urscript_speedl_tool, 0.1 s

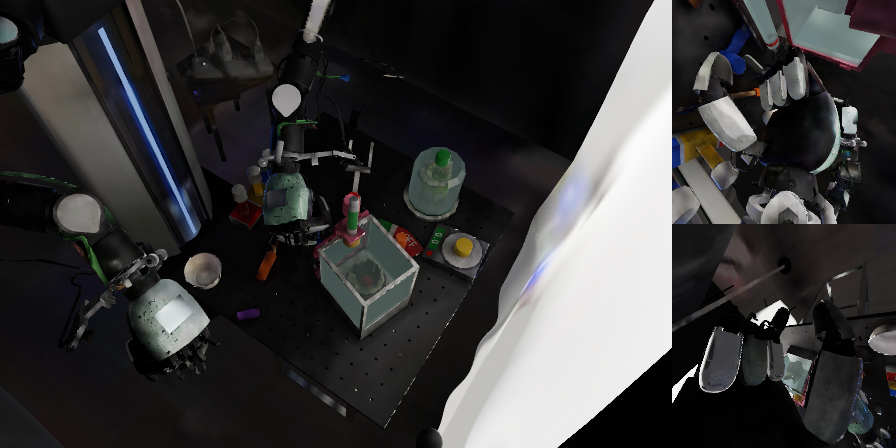R -244 781 229, 14 98 15, -74 0 67, 32, tips 40 103 69, 45 44 74, 24 75 5, 38 75 -8, 53 71 -22. L -41 873 484, 11 99 -2, -18 0 -98, 19, tips 22 -94 74, 22 -48 75, 16 -73 12, 32 -74 0, 49 -73 -10. Camera 902, 0 87 50, 100 0 0

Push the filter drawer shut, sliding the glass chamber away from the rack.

speedl(in_tool([0.000, 0.000, 0.000, 0.00, 0.00, 0.00]), a=5) # right
rq_move(157) # right
set_thumb([0.000, 0.000, 0.000]) # right
set_index([0.000, 0.000, 0.000]) # right
set_middle([0.000, 0.000, 0.000]) # right
set_ring([0.000, 0.000, 0.000]) # right
set_little([0.000, 0.000, 0.000]) # right
speedl(in_tool([0.060, 0.061, 0.012, -0.01, 0.40, -0.02]), a=5) # left
rq_move(255) # left
set_thumb([0.000, 0.000, 0.000]) # left
set_index([0.000, 0.000, 0.000]) # left
set_middle([0.000, 0.000, 0.000]) # left
set_ring([0.000, 0.000, 0.000]) # left
set_little([0.000, 0.000, 0.000]) # left
